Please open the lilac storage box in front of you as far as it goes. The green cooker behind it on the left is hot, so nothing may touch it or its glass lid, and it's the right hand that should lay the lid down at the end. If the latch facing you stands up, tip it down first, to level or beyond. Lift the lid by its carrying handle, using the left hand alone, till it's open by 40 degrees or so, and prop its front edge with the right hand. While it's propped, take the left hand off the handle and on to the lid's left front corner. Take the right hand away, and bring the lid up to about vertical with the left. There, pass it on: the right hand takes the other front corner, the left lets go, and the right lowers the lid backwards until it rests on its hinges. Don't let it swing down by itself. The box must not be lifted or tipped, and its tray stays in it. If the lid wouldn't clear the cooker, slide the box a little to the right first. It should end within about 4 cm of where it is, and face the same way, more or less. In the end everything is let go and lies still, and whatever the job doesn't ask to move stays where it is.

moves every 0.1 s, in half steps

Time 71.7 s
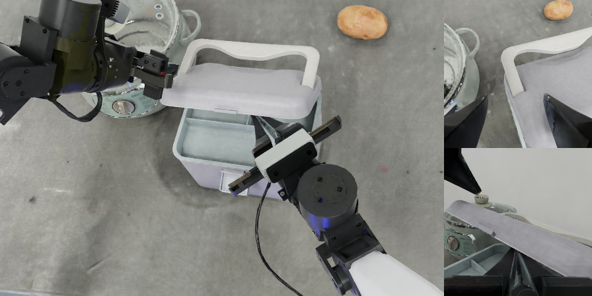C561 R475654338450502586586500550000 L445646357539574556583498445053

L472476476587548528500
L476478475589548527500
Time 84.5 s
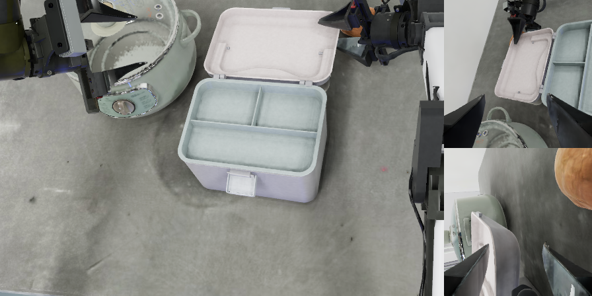C561 R503688394415534540529594483054 L442633359570557543511551415059

R511488490500498502510
R528478482
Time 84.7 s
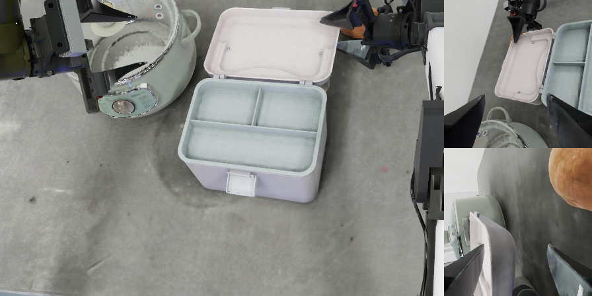C561 R505688393415535540530594482060 L442633359570557543511551415059

R543468476
R554454470
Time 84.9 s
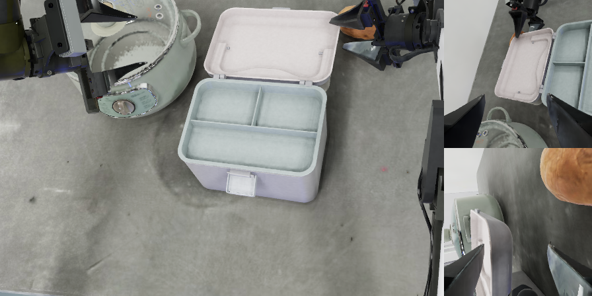C561 R510687391415535540530594481060 L442633359570557543511551415059

R558448467
R542454472505496503500
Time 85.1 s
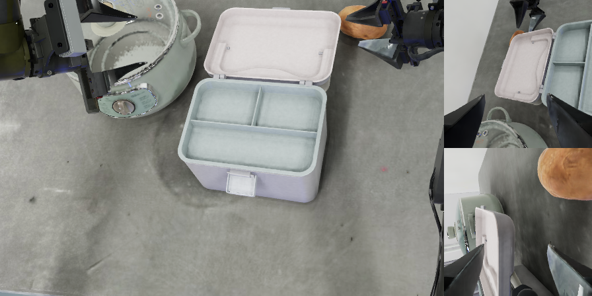C561 R516683389415535540530594481060 L442633359570557543511551415059

R525462478503496504500
R506474487
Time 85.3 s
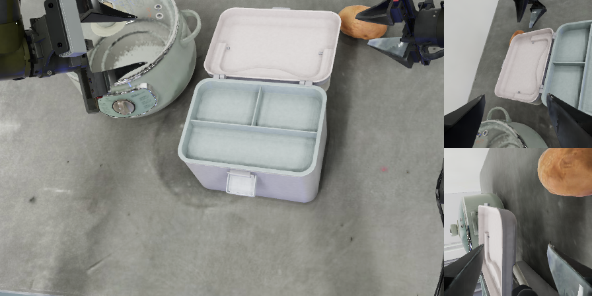C561 R518681387415535540530594482060 L442633359570557543511551415059

R497480492
R493484495
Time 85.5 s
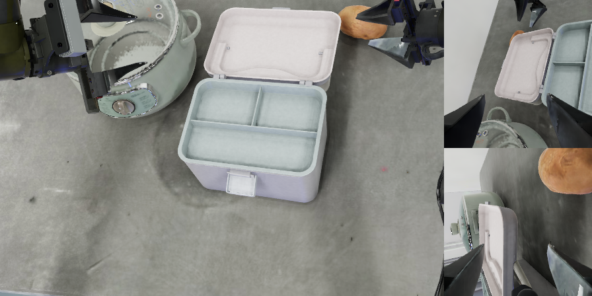C561 R518681387415535540530594481060 L442633359570557543511551415059

R493484497
R493484497
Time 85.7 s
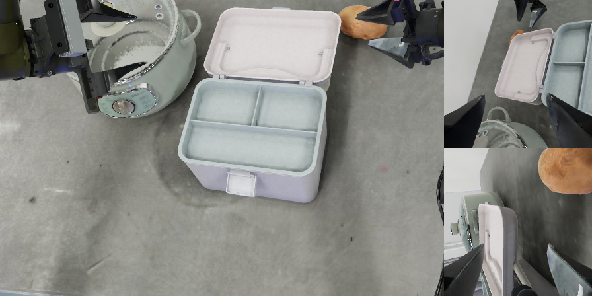C561 R518681387415535540530594481060 L442633359570557543511551415059

R495484497
R496486499
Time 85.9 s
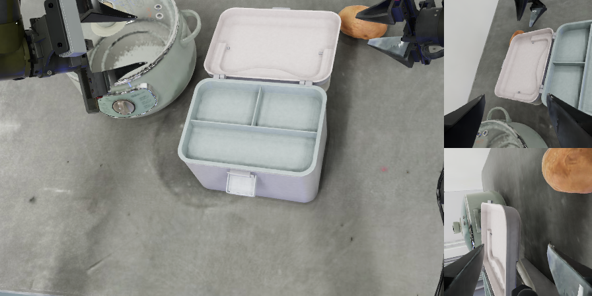C561 R518680387414534539529594482060 L442633359570557543511551415059

R498490498
R498494498
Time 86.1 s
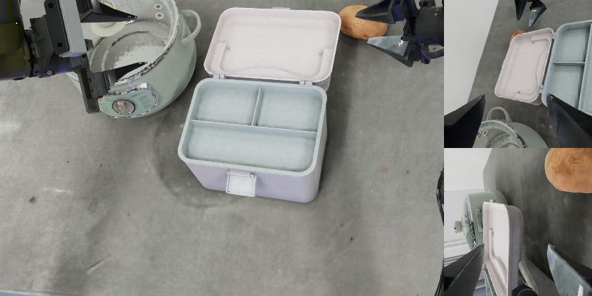C561 R518679387414533539528594483060 L442633359570557543511551415059

hold
hold
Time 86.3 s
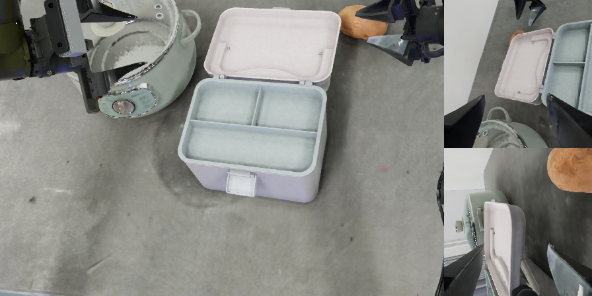C561 R518679387414533539528594483060 L442633359570557543511551415059

hold
hold
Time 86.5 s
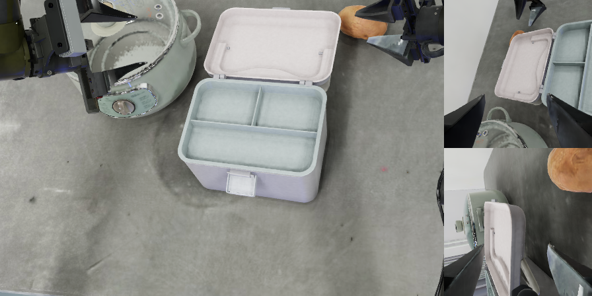C561 R518679387414533539528594483060 L442633359570557543511551415059

hold
hold
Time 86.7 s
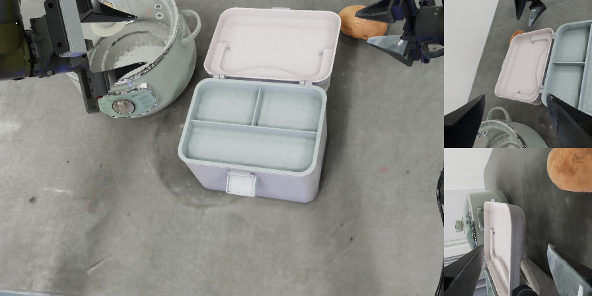C561 R518679387414533539528594483060 L442633359570557543511551415059

hold
hold
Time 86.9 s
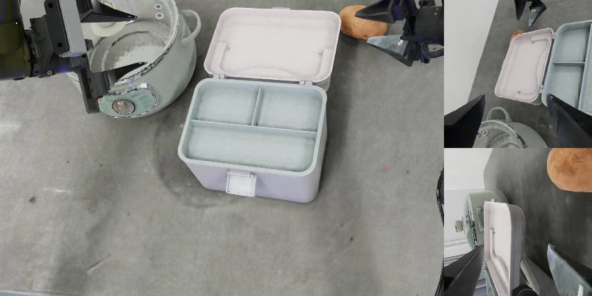C561 R518679387414533539528594483060 L442633359570557543511551415059

hold
hold
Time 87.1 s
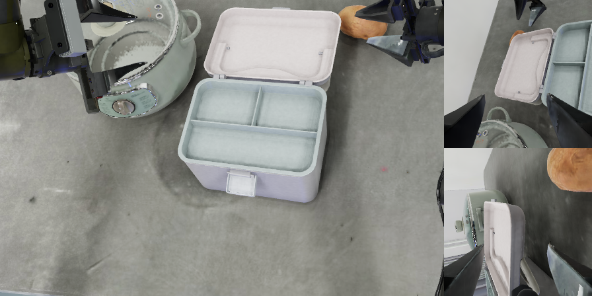C561 R518679387414533539528594483060 L442633359570557543511551415059

hold
hold
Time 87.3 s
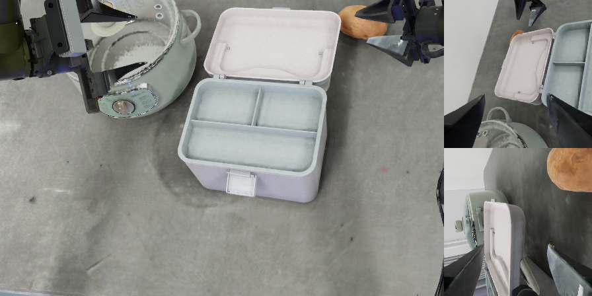C561 R518679387414533539528594483060 L442633359570557543511551415059

hold
hold
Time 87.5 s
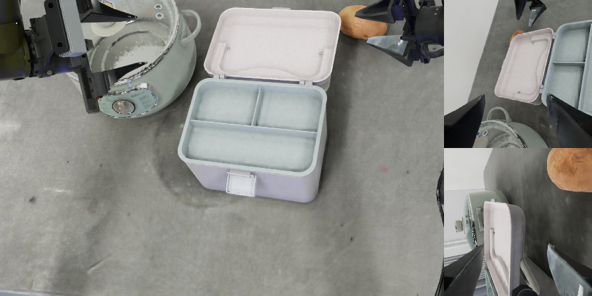C561 R518679387414533539528594483060 L442633359570557543511551415059

done
